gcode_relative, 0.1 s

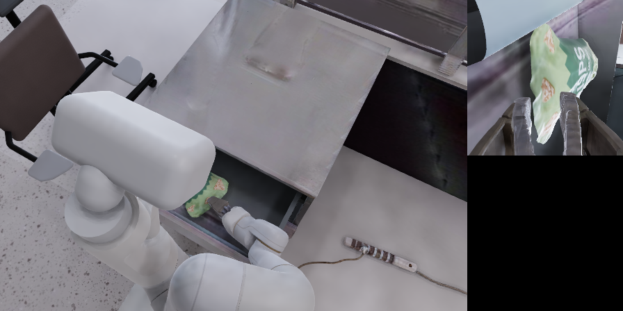R 253 -28 -175, 26 81 -52, 18 49 85, 29. Camera -32 -256 970, 37 20 -91, 48 -88 0

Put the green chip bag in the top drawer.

G91 G1 X-6.3 Y-14.6 Z17.4 A-3.0 B1.6 C0.0 S22.7
